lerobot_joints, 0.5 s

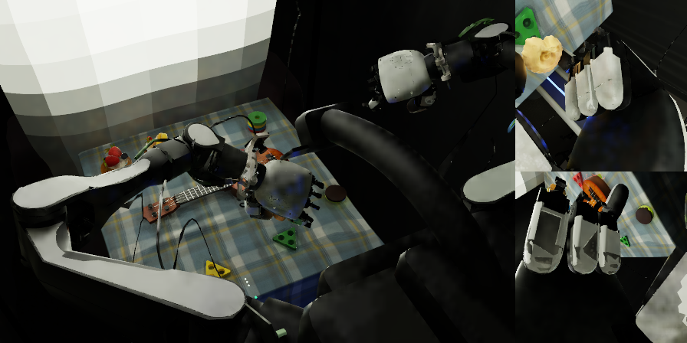R joints -27 -27 75 -90 62 -16, 414 -367 153, 1 0 -100, -45 -89 -1, 56, tips 40 115 72, 44 38 85, 26 79 3, 39 82 -12, 57 74 -22. L joints 16 -81 67 115 -61 4, 306 -53 70, 1 1 -100, -61 -79 -1, 28, tips 24 -99 80, 24 -49 85, 19 -76 14, 35 -75 4, 52 -75 -7. Camera -245 248 857, 62 -29 -73, -42 -91 0
{"right_j1.pos": -26.6, "right_j2.pos": -27.2, "right_j3.pos": 75.2, "right_j4.pos": -89.9, "right_j5.pos": 62.1, "right_j6.pos": -16.3, "right_grip.pos": 60, "right_thumb_x.pos": 39.8, "right_thumb_y.pos": 115.4, "right_thumb_z.pos": 71.7, "right_index_x.pos": 44.2, "right_index_y.pos": 37.8, "right_index_z.pos": 85.2, "right_middle_x.pos": 25.9, "right_middle_y.pos": 79.4, "right_middle_z.pos": 3.4, "right_ring_x.pos": 39.1, "right_ring_y.pos": 81.9, "right_ring_z.pos": -12.1, "right_little_x.pos": 56.6, "right_little_y.pos": 73.6, "right_little_z.pos": -21.6, "left_j1.pos": 15.9, "left_j2.pos": -80.7, "left_j3.pos": 67.5, "left_j4.pos": 114.5, "left_j5.pos": -60.9, "left_j6.pos": 3.6, "left_grip.pos": 30, "left_thumb_x.pos": 24.0, "left_thumb_y.pos": -98.8, "left_thumb_z.pos": 79.9, "left_index_x.pos": 23.8, "left_index_y.pos": -48.6, "left_index_z.pos": 85.3, "left_middle_x.pos": 18.7, "left_middle_y.pos": -76.0, "left_middle_z.pos": 14.2, "left_ring_x.pos": 35.1, "left_ring_y.pos": -75.4, "left_ring_z.pos": 3.6, "left_little_x.pos": 51.8, "left_little_y.pos": -74.9, "left_little_z.pos": -6.9}

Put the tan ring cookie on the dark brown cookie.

{"right_j1.pos": -26.6, "right_j2.pos": -27.2, "right_j3.pos": 75.2, "right_j4.pos": -89.9, "right_j5.pos": 62.1, "right_j6.pos": -16.3, "right_grip.pos": 65, "right_thumb_x.pos": 39.8, "right_thumb_y.pos": 114.9, "right_thumb_z.pos": 71.7, "right_index_x.pos": 44.3, "right_index_y.pos": 38.5, "right_index_z.pos": 85.1, "right_middle_x.pos": 25.9, "right_middle_y.pos": 79.4, "right_middle_z.pos": 3.4, "right_ring_x.pos": 39.1, "right_ring_y.pos": 81.9, "right_ring_z.pos": -12.1, "right_little_x.pos": 56.6, "right_little_y.pos": 73.6, "right_little_z.pos": -21.7, "left_j1.pos": 13.3, "left_j2.pos": -94.7, "left_j3.pos": 78.6, "left_j4.pos": 115.4, "left_j5.pos": -58.6, "left_j6.pos": 0.1, "left_grip.pos": 24, "left_thumb_x.pos": 24.0, "left_thumb_y.pos": -99.3, "left_thumb_z.pos": 79.9, "left_index_x.pos": 23.8, "left_index_y.pos": -48.5, "left_index_z.pos": 85.3, "left_middle_x.pos": 18.7, "left_middle_y.pos": -76.0, "left_middle_z.pos": 14.2, "left_ring_x.pos": 35.1, "left_ring_y.pos": -75.4, "left_ring_z.pos": 3.6, "left_little_x.pos": 51.8, "left_little_y.pos": -74.9, "left_little_z.pos": -6.9}
